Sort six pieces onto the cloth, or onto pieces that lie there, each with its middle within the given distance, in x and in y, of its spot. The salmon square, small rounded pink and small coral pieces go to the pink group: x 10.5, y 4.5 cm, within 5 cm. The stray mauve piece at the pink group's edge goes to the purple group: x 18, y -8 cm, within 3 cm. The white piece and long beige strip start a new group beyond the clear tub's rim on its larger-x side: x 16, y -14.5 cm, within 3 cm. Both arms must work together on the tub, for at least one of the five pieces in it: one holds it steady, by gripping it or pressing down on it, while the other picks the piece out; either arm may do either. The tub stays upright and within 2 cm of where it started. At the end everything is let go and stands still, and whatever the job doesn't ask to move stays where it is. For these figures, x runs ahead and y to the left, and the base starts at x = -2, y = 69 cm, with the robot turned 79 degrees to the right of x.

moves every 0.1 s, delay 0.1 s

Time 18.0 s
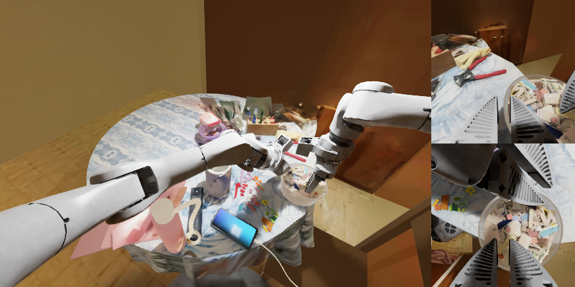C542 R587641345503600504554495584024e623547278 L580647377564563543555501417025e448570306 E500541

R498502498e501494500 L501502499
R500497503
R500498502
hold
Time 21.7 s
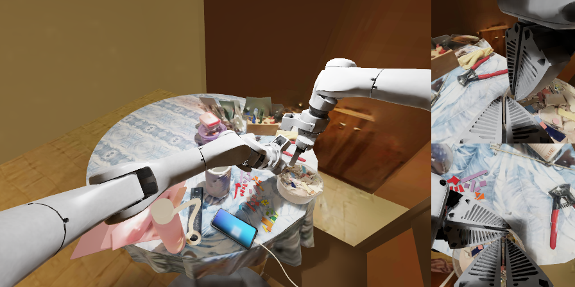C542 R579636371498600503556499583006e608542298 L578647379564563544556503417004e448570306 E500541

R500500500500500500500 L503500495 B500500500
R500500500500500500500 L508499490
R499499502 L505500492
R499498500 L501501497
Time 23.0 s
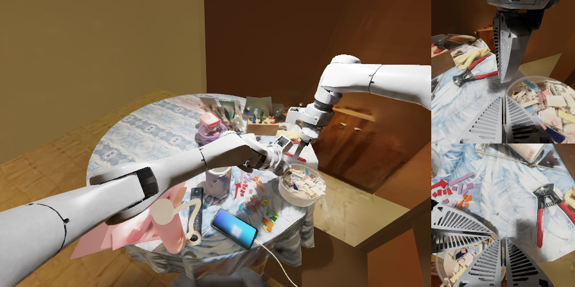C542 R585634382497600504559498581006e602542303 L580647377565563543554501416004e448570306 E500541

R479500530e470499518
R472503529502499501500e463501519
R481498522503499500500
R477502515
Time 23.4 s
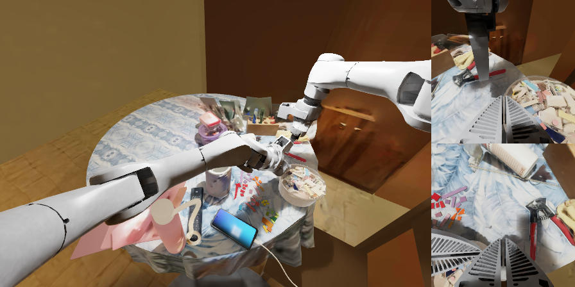C542 R578635391496600506558498581006e591543309 L580647377565563543554501416004e448570306 E500541

R472509513502500501500
R464513513
R474510508
R474513503501499501500
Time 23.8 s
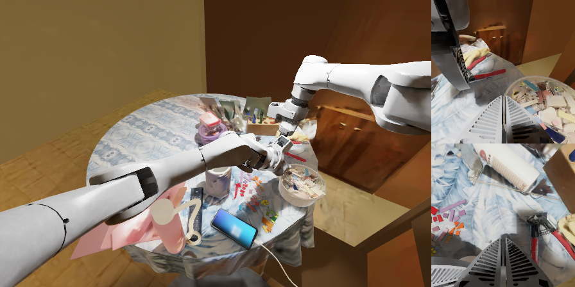C542 R568639396495600508559496581006e582546312 L580647377565563543554501416004e448570306 E500541

R471518500502500502500e492508499
R468522497
R479515498
R482515496
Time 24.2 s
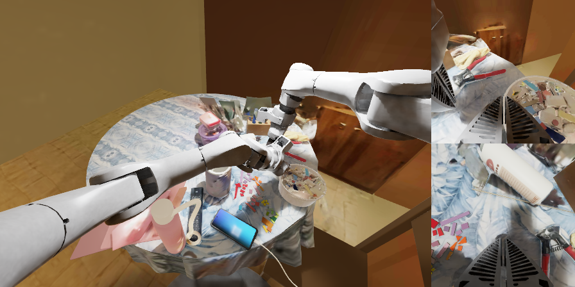C542 R558645397494599510558496581006e578549312 L580647377565563543554501416004e448570306 E500541

R484517494e497509497
R484518492
R487515494
R492509496
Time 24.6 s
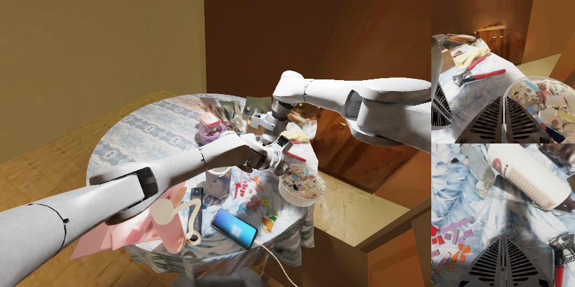C542 R552651395493599510558496581006e575552312 L580647377565563543554501416004e448570306 E500541

R496508497
R497508498
R497508498
R497507499
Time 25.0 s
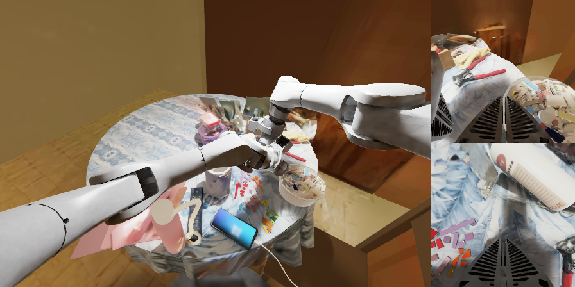C542 R551655394494599510559496581006e573554312 L580647377565563543554501416004e448570306 E500541

R497505499
R497505500
R498505500
R498506501
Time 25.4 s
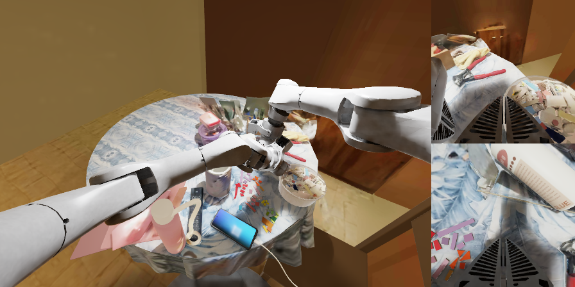C542 R551657393494599510559496581006e573556311 L580647377565563543554501416004e448570306 E500541

R499504501
R499502500e502503498
hold
hold
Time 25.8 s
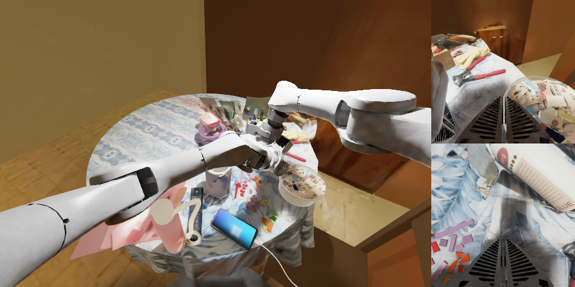C542 R550658394493599510559496581006e572556311 L580647377565563543554501416004e448570306 E500541

hold
hold
hold
R500493500501500500528
R500487500501500500528
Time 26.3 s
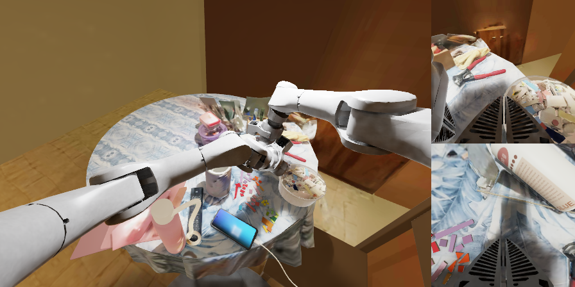C542 R550658393493599510558496581011e572556311 L580647377565563543554501416004e448570306 E500541

R508473503500502500518
R514462506500503500500
R530460507500507499500
R543464507499510498500
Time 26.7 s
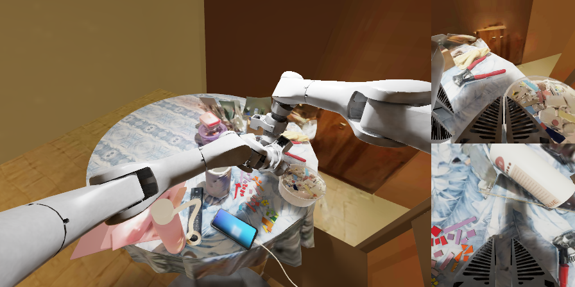C542 R556647394494599510562496579033e578551312 L580647377565563543554501416004e448570306 E500541

R545473503499509498500
R541479502500508498500
R539483499499507499500
R524489499499504499500
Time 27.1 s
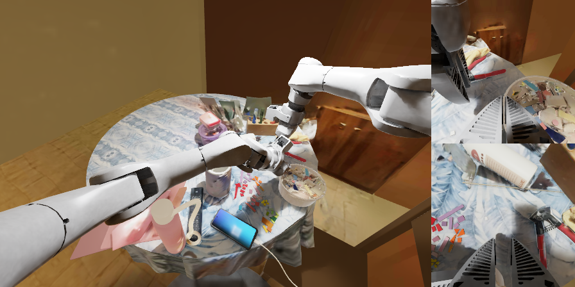C542 R570640394497600508570496572033e583546311 L580647377565563543554501416004e448570306 E500541

R522491494500504499500
R525491486500505499500
R533489482500507499500
R527490477500507499500
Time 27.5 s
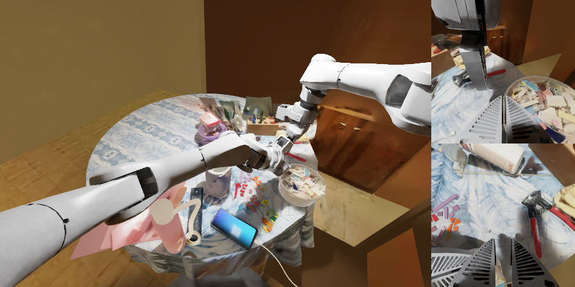C542 R580638390499600507574496567033e591544309 L580647377565563543554501416004e448570306 E500541

R522492471499507499500
R520494467499507499500
R517496466499507499500
R515500462499507499500
